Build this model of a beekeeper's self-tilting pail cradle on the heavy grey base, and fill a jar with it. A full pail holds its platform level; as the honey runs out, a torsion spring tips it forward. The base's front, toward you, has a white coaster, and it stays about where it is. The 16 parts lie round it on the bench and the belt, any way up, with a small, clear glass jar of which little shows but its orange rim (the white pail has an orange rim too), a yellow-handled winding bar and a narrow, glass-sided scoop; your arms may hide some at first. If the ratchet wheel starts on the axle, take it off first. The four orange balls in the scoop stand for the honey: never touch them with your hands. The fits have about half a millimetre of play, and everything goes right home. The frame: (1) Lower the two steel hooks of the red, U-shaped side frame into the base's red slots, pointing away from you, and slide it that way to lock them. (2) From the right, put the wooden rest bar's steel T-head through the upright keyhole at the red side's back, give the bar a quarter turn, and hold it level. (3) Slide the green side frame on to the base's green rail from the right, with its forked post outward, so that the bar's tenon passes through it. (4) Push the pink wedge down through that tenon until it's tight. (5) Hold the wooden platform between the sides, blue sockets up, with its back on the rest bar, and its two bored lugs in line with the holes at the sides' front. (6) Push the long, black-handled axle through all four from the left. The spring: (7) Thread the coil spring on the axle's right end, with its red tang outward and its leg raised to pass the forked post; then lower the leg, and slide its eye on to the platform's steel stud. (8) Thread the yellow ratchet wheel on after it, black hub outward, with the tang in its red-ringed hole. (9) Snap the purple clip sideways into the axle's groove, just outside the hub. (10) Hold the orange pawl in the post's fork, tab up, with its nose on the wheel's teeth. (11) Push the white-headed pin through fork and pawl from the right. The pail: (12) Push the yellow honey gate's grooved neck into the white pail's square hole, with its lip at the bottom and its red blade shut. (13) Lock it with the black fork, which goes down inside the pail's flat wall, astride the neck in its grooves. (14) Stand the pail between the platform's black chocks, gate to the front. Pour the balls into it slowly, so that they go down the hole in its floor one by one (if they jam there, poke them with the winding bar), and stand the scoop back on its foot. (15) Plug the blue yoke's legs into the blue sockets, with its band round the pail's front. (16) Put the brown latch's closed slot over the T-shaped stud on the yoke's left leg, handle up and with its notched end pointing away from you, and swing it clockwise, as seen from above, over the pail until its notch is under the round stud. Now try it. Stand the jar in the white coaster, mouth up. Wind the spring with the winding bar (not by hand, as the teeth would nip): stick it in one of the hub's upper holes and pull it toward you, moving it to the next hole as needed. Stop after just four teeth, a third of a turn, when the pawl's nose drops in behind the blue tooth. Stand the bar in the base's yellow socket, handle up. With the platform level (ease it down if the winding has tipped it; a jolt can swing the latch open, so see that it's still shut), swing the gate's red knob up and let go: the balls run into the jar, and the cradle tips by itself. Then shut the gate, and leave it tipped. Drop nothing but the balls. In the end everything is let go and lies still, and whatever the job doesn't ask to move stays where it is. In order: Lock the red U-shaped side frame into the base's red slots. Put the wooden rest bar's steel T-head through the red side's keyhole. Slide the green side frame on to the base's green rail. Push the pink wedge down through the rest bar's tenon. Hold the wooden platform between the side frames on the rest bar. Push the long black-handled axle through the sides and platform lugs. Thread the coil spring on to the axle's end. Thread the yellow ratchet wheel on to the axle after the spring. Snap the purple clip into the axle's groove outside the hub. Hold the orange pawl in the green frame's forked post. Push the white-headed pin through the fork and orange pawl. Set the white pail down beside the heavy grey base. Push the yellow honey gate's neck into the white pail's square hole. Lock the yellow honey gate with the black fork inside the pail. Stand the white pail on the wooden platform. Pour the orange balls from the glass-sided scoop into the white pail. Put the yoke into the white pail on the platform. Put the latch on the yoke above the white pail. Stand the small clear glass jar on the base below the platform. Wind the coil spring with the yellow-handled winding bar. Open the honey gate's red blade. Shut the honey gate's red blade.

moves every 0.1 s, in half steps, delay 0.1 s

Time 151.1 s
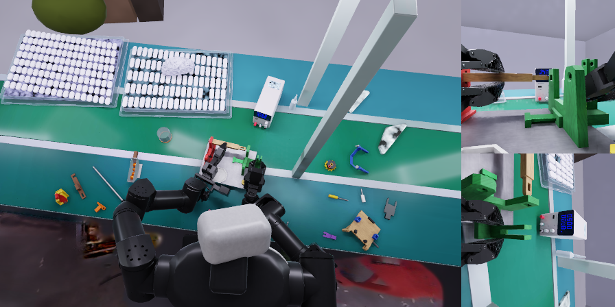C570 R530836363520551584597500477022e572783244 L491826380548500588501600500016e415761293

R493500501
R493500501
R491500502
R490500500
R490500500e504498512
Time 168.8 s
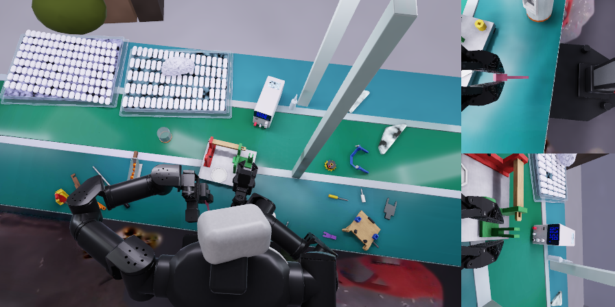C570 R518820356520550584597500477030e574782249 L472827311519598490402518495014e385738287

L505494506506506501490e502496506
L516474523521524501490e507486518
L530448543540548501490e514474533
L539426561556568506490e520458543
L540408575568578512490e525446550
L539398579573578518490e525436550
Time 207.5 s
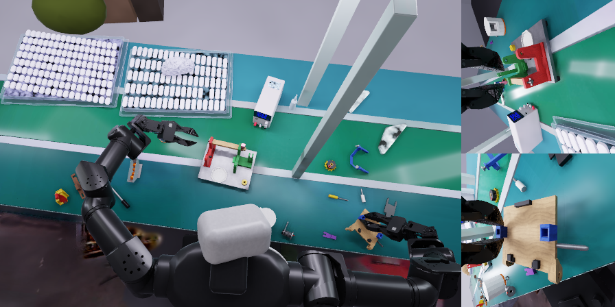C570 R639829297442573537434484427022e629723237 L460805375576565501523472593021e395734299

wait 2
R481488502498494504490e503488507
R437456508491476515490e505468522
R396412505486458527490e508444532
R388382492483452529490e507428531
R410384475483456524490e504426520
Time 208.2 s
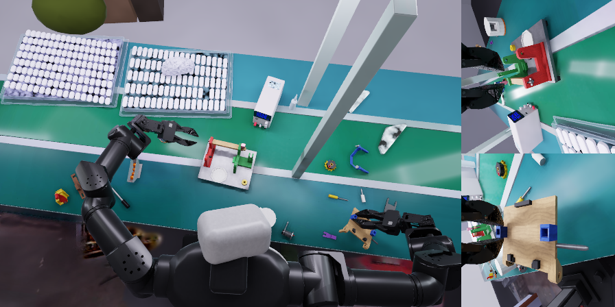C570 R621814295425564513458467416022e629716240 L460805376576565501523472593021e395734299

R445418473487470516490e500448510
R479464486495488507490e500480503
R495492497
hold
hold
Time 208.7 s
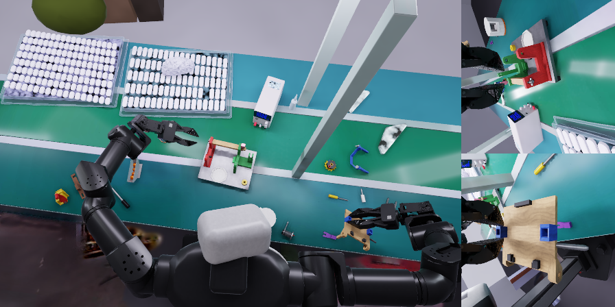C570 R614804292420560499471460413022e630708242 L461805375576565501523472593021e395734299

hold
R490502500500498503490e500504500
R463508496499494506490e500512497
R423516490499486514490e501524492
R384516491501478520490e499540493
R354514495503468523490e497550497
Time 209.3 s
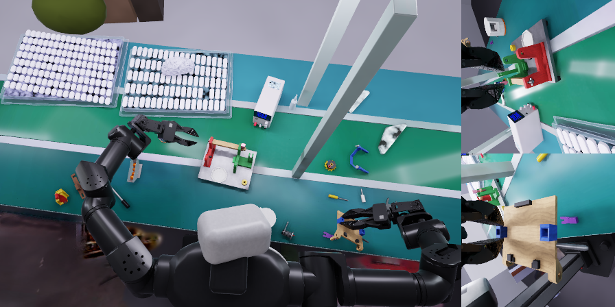C570 R604806290417555493480458412022e630712242 L461805375576565501523472593021e395734299

R331504498509460524490e495558504
R316492502515452521490e493562516
R312480506522444518490e488562530
R313468510531438513490e482562545
R322458512540436509490e478556559
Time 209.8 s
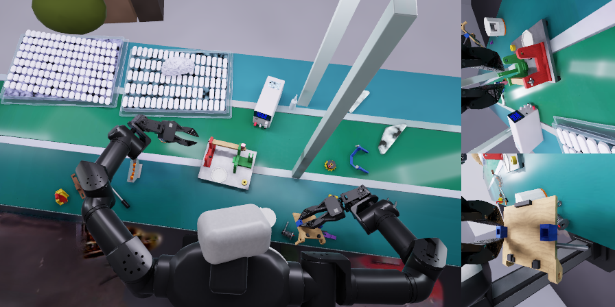C570 R557806288420545459529470409022e627727248 L461805375576565501523472593021e395734299

R340452516548436502490e474546567
R359450516553440498490e471534575
R376446518557444498490e469522579
R395448520556452496490e469510576
R413450519552460497490e471502569
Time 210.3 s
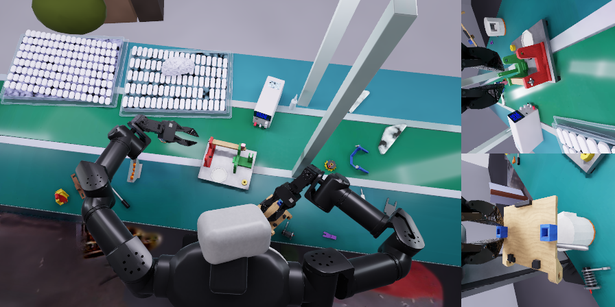C570 R527796291444566450568502427022e621735262 L461805375576565501523472593021e395734299

R430458515544468498490e475496559
R449466510534476498490e480494545
R471478505523486500490e489494527
R488490502510494500490e496496511
R496498501
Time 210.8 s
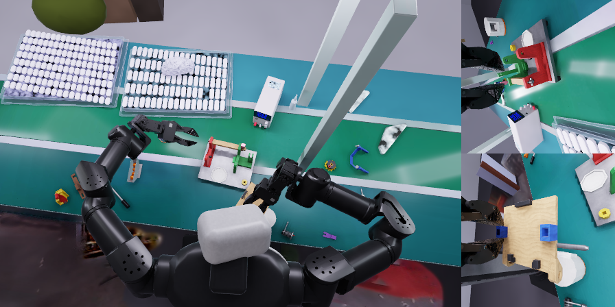C570 R514788294456581462582520447022e616735274 L461805375576565501523472593021e395734299

hold
hold
hold
R492500509498502501490e495504507
R475500536495514504490e487508518
R449502574492528506490e474512534
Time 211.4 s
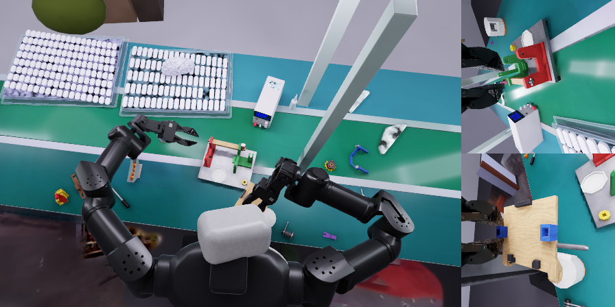C570 R511788297453580462580520443022e613736277 L461805375576565501523472593021e395734299

R429504609489540509490e456516551
R416506638488550510490e442516562
R412510659485556507490e429514571
R411518670484560503490e415508576
R416526673485562497490e405502577
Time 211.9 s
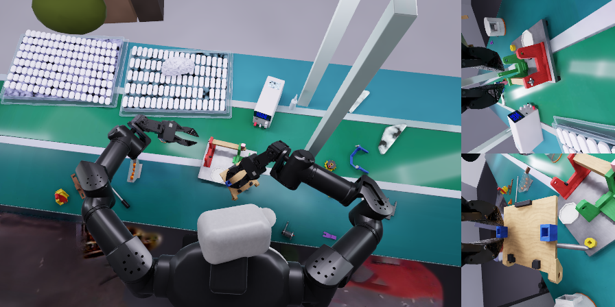C570 R490791332435573479544515412022e599738291 L461805375576565501523472593021e395734299

R430534665485562491490e399494572
R443538649487558487490e395486564
R458540626489554483490e396480556
R473538604491548479490e402476544
R484534579492540478490e410476535
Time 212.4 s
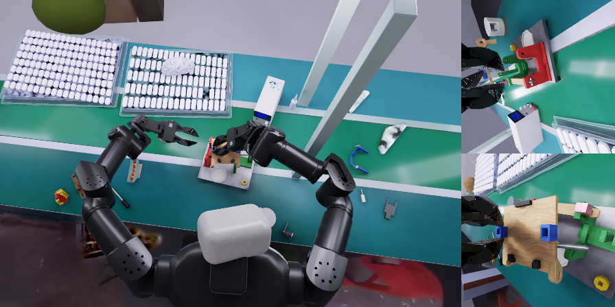C570 R478800365439579502500503400022e577736305 L461805375576565501523472593021e395734299

R492526558495534481490e425478525
R499518537497524484490e446482516
R502510522500514490490e468488508
R500504510499506496490e487494503
R503502503
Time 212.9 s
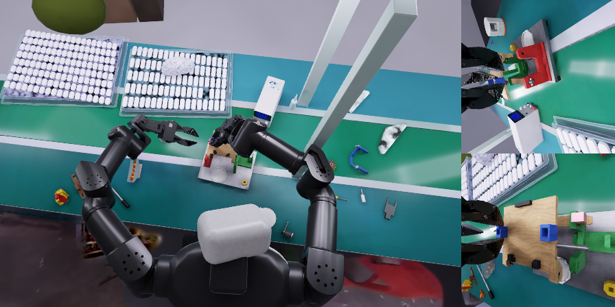C570 R477805376451587512478501403022e562732310 L461805375576565501523472593021e395734299

hold
hold
hold
R504506502
R504512502501500502490
R503514500
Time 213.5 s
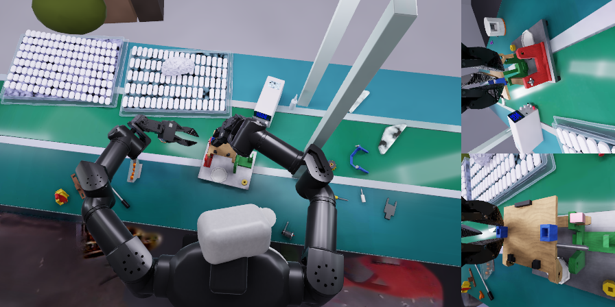C570 R477806376452587512477501403022e562732310 L461805375576565501523472593021e395734299

R504514499
R502510499
R503512500
R504512502500500503490
R506512501
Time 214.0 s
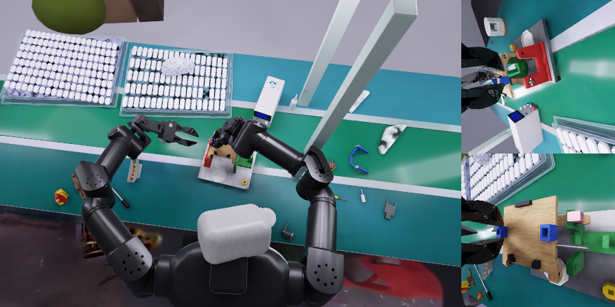C570 R477809376451586512478501403022e562734310 L461805375576565501523472593021e395734299

R508512501
R504508502
R501508502
R498510501
R497510500
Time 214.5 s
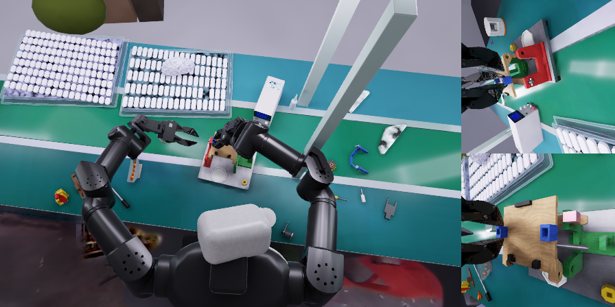C570 R478811376450586512477500403022e563735309 L461805375576565501523472593021e395734299

R496508501
R496508501
R496510501
R496510498
R497508500
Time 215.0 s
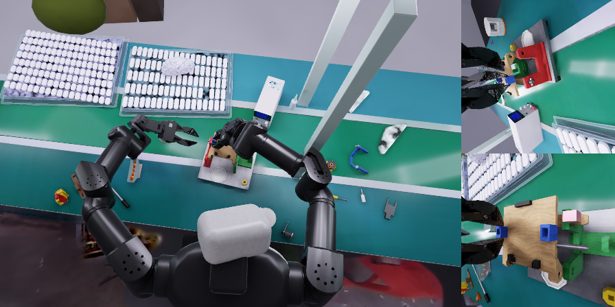C570 R477813376450586512477500403022e562735309 L461805375576565501523472593021e395734299

R497504500
Re503492503
Re504492502
R503500503
R504500505
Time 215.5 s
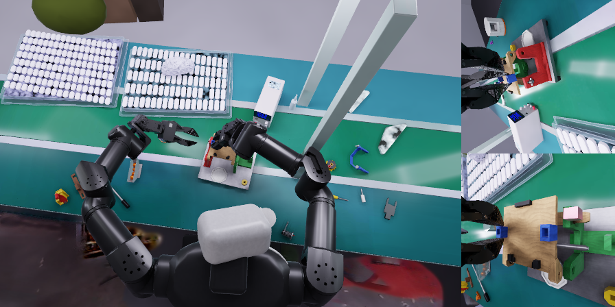C570 R477813376450586512478500403022e561735309 L461805375576565501523472593021e395734299

R503500503
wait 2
R503504503
R503508503
R503512500
R502514499
R502514499
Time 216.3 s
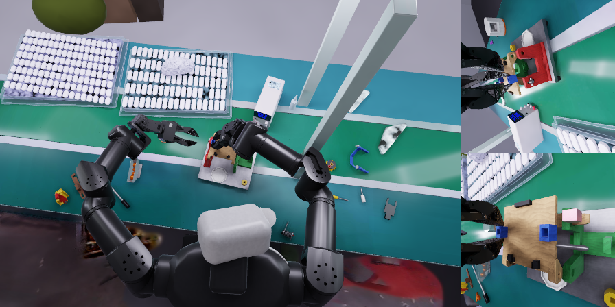C570 R477814377450586512478501403022e561735309 L461805375576565501523472593021e395734299

R503514500
R503514500
R504514499
R503514497
R504516499
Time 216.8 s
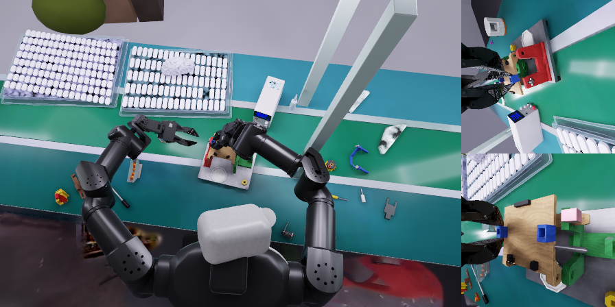C570 R477815377450585512478501403022e561736309 L461805375576565501523472593021e395734299

R504516499
R506516498
R506516498
R506516498
R506518498
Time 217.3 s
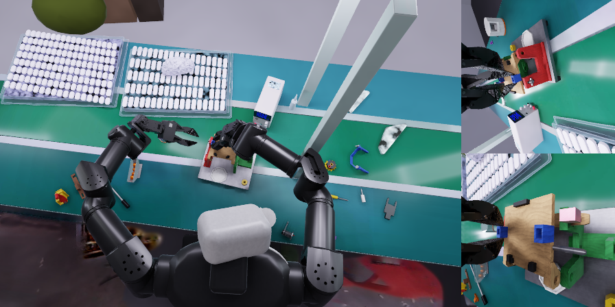C570 R477817377449585512478501403022e560737309 L461805375576565501523472593021e395734299

R506518498
R506518498
R506514498
R506512498
R504510499
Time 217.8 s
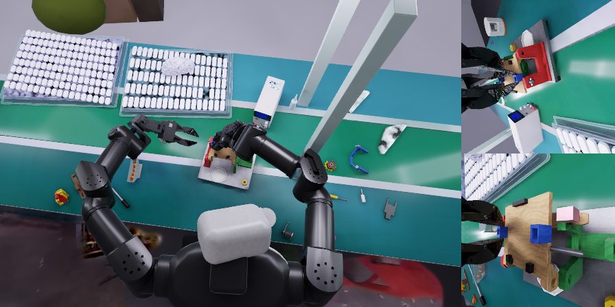C570 R477819377449585512478501403022e560737308 L461805375576565501523472593021e395734299

R504508499
R506508498
R506508498
R506508498
R506506498
R506506498
R504506499
R504506499
R504506499
R503506497
R503506497
R503506497
R503504497
R503504497
R502504499
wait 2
R502504496
R502504496
R502504496
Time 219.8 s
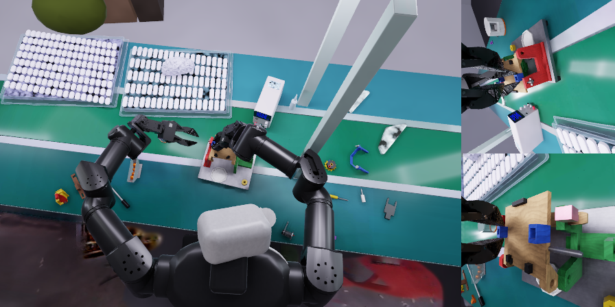C570 R477819377450586512478501403022e560738308 L461805375576565501523472593021e395734299

R502504496
R502504496
R502504496
R502504496
R502504496
R502504496
R502504496
R502504496
R502504496
R502504496
R502504496
R502504496
R500498497501500504490
R500490497502500512490
R500484497503500516490
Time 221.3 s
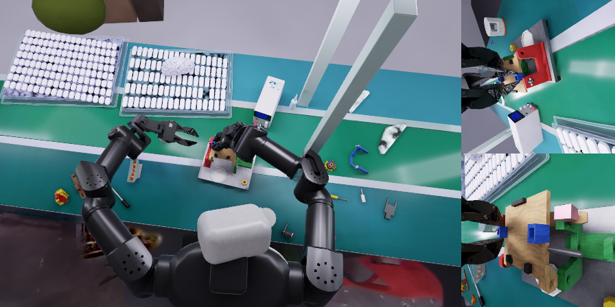C570 R477819376448585513478501403022e562738308 L461805375576565501523472593021e395734299

R498478501504500515490
R496476501504498515490
R494476502504498515490
R493474503504500515490
R491472505505500516490
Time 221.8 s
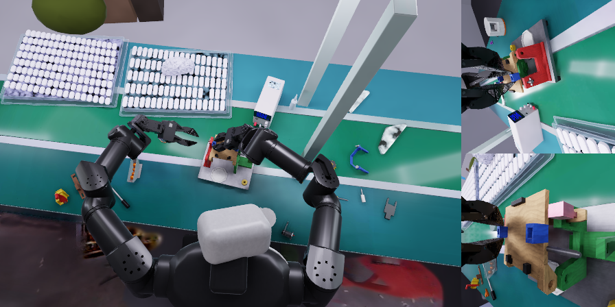C570 R478816376438577515478501402022e570741305 L461805375576565501523472593021e395734299

R491476505504498512490
R494484505
R494486505
R494486505
R494486505
R492486506
R492486506
R492486506
R492486506
R492486506
R494488505
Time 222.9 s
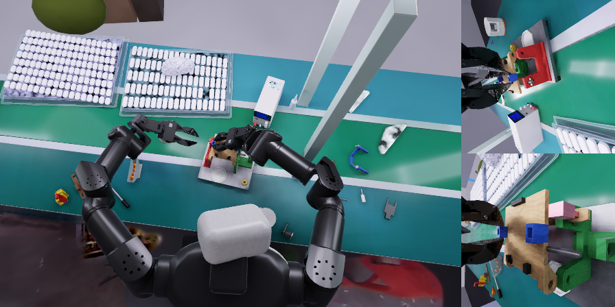C570 R477814376435574515478501402022e572742304 L461805375576565501523472593021e395734299

R497492503
R497496500
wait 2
R496496501500502503490
R496496501501502504490
R497502500
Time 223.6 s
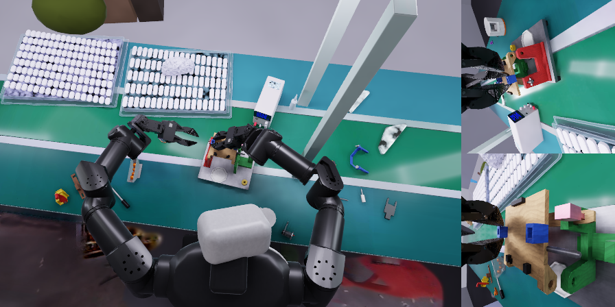C570 R476813377434573516478501402022e572742304 L461805375576565501523472593021e395734299

R502508499
R503510500
R503508500
R502510499
R500510500
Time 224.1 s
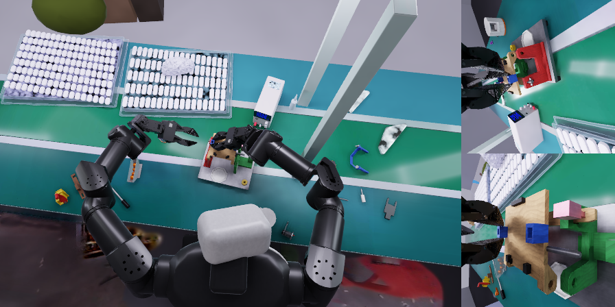C570 R476814377433572516478501403022e572743304 L461805375576565501523472593021e395734299

R502514499
R504514499
R506514498
R506514498
R506514498
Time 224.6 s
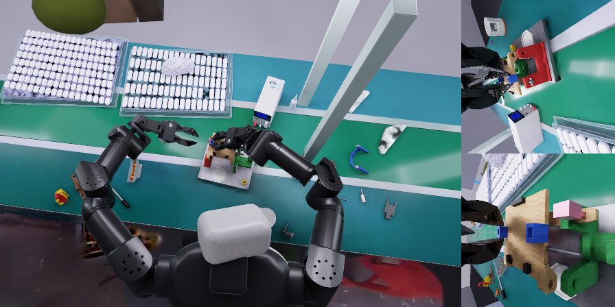C570 R475814377432572516478502402022e572744303 L461805375576565501523472593021e395734299

R506514498
R506514498
R506514498
R506514498
R506514498
R506514498
R506512498
R506512498
R506512498
R506512498
R506504498501500504490
R506496498503502507490
R510498497
R509500498
R504502499
R500504500499500498490
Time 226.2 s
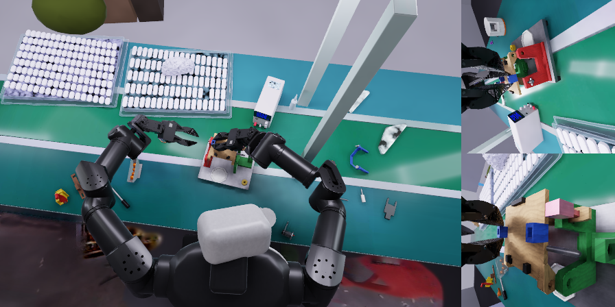C570 R477814376430569518477502403022e575745302 L461805375576565501523472593021e395734299

R500504500
R500506500
R500506500500498497490
R499508498
hold
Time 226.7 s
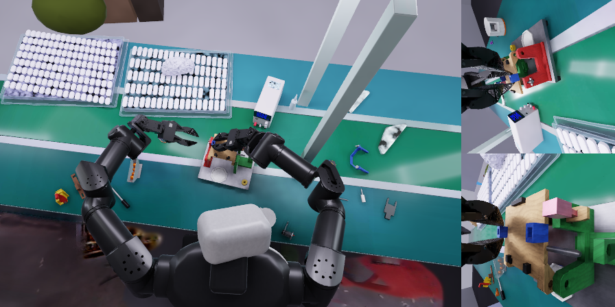C570 R477816376431570518477502403022e574745302 L461805375576565501523472593021e395734299

hold
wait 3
R498502501499500498490
R498504501
R498506501
R498506501
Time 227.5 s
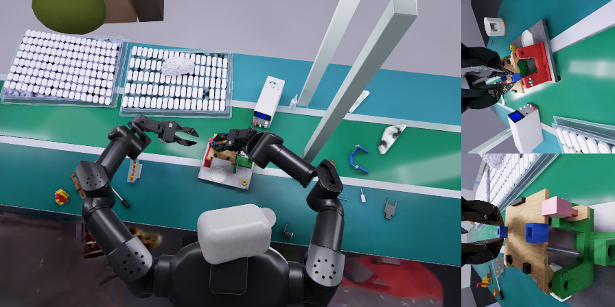C570 R477817376432571517478502403022e573745303 L461805375576565501523472593021e395734299

R500508500
R499508498
R499508498
R499506498
R499506498
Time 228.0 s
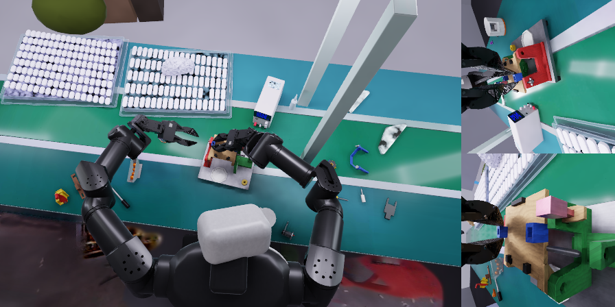C570 R477818377432571517478502403022e572745302 L461805375576565501523472593021e395734299

R500508500
R499506498
R499504498
hold
hold
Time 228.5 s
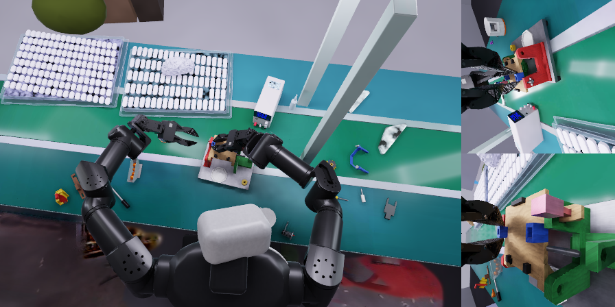C570 R476820377432571517478502403022e572746302 L461805375576565501523472593021e395734299

hold
R499500498
R499500496
hold
hold
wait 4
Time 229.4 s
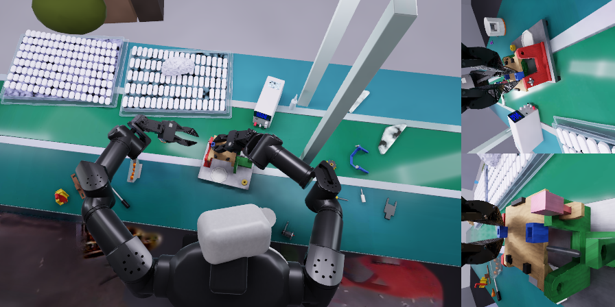C570 R476820376432571517478502403022e572746302 L461805375576565501523472593021e395734299

hold
L502500499499500498500e500502500
L507496497498498494500e499504498
L512492493495496491500e495506494
L517486486491496486500e492506491
L520480484488494482500e491508489
L525478480487492477500e490510488
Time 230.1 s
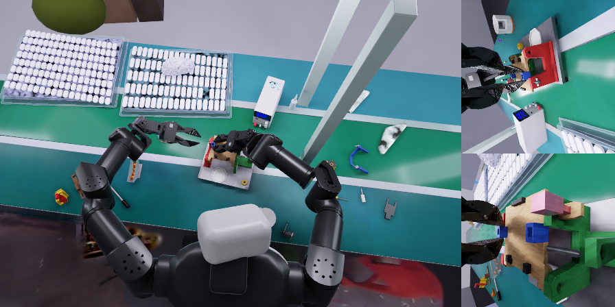C570 R476820376432571517478502403022e572746302 L465802373582557500517475595022e394736297

L526472479484492474500e486512483
L527468476483492473500e486514480
L528460477479490468500e485514479
L527454476477488465500e483514475
L523450474474488465500e481514474
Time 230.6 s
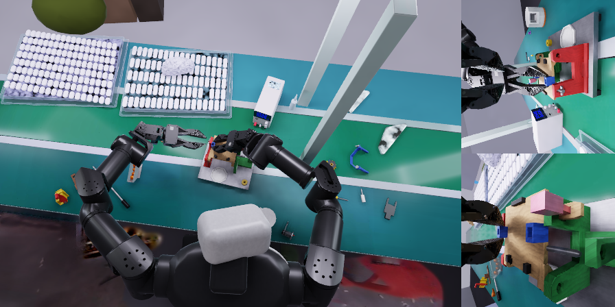C570 R476820376432571517478502403022e572746302 L472793369594535500505487599022e392738294

L517444476471488461500e480514472
L511438478470488457500e482514471
L504436479468488457500e480512469
L498436481468490457500e479512468
L490432485466490455500e479510468
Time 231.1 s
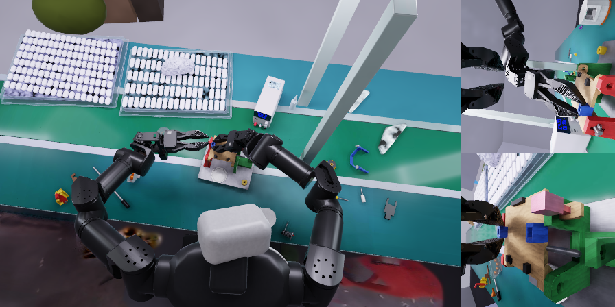C570 R476820376432571517478502403022e572746302 L475776364600499507494514599022e387742287

L483432488464488452500e480508465
L474434490464490452500e478506464
L470438491462492453500e478506464
L462438497461490452500e478502464
L455442498463490451500e478500464
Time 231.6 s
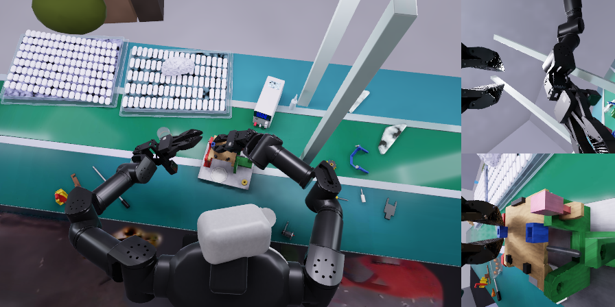C570 R476820376432571517478502403022e572746302 L469759363589461523498548588022e382743279

L450452499463492451500e480500465
L446458500463494451500e481498464
L444464501464494452500e480494465
L443470502462494453500e481492467
L444478501464494455500e481490467
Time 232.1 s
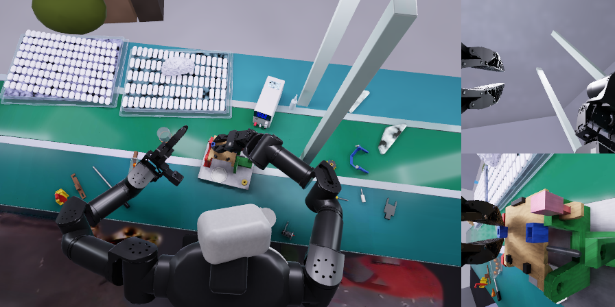C570 R476820376432571517478502403022e572746302 L454746365560437550522573565022e377743269

L444484501466494455500e483488470
L447492502466494455500e485488471
L450500502466494458500e486486473
L453504499467494460500e484486474
L456508497469496461500e486484476
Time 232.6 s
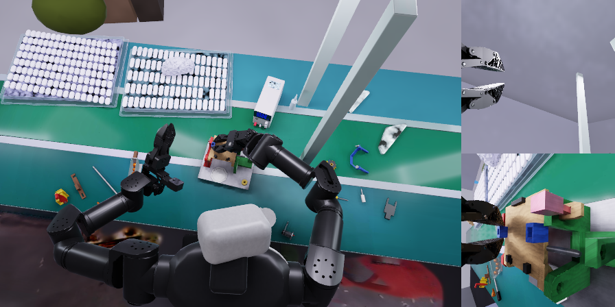C570 R476820376432571517478502403022e572746302 L440745367530439573549576543022e373740263

L461512496471496464500e488484479
L465516495472494466500e491486482
L469518494475494469500e490486485
L475520492477496472500e491486486
L478520492477496475500e491486486
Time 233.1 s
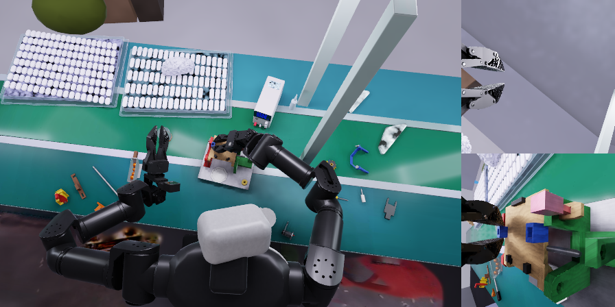C570 R476820376432571517478502403022e572746302 L431750366511451587567568530022e371737259

L484520493480498478500e493488488
L488516492484498480500e495488491
L489516493486498483500e495490494
L492512493490498488500e496492495
L493510495492498493500e496494495
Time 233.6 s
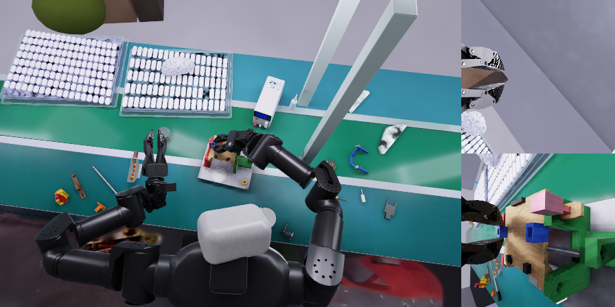C570 R476820376432571517478502403022e572746302 L427755364500465594579558521022e370734256

L496504495495498497500e497496497
Le499496498
hold
hold
hold
